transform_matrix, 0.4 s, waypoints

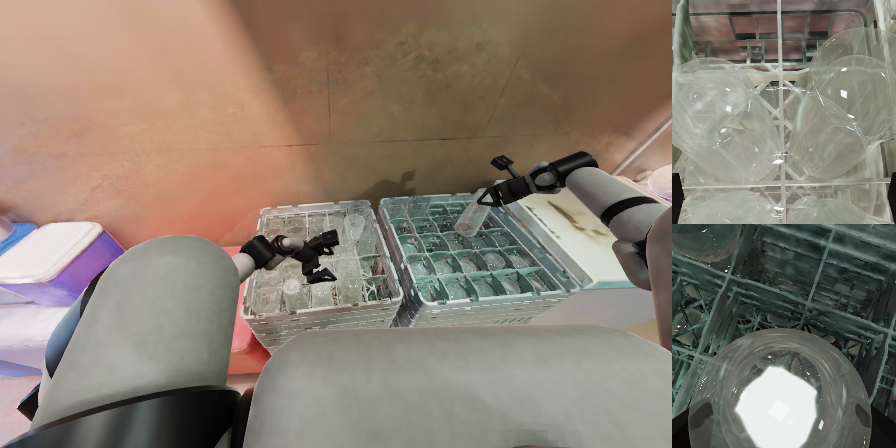R 613 -456 959, 52 24 -82, 41 -91 -1, 59. L 430 69 856, 5 -70 -71, -100 -8 1, 89. Base. Camera 64 61 1410, 70 -1 -71, -2 -100 0
right matrix: 0.750 0.413 0.517 0.613 0.337 -0.911 0.239 -0.456 0.570 -0.005 -0.822 0.959; gripper: 0.059
left matrix: 0.061 -0.997 0.047 0.430 -0.710 -0.076 -0.700 0.069 0.702 0.009 -0.713 0.856; gripper: 0.089
base: 0.000 0.000 0.000

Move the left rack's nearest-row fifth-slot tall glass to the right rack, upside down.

right matrix: 0.750 0.414 0.516 0.612 0.336 -0.910 0.242 -0.455 0.570 -0.008 -0.822 0.956; gripper: 0.018
left matrix: 0.057 -0.997 0.050 0.432 -0.711 -0.076 -0.699 0.064 0.701 0.004 -0.713 0.846
